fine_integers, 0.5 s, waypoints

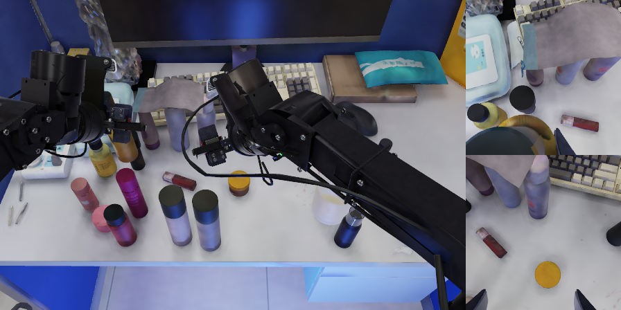R 422 17 209, 59 27 -76, 42 -91 1, 62. L 444 230 221, 71 -10 -70, -13 -99 1, 40. Camera 5 -2 710, 60 3 -80, 4 -100 -1
42165,1684,20906,-27531,-6076,-10199,6222,44438,22969,22058,28347,-1882,11984,3952

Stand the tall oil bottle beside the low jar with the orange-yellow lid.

50828,-13837,20557,-27103,-9002,-7778,6274,50007,4245,16755,27656,-4171,11608,0
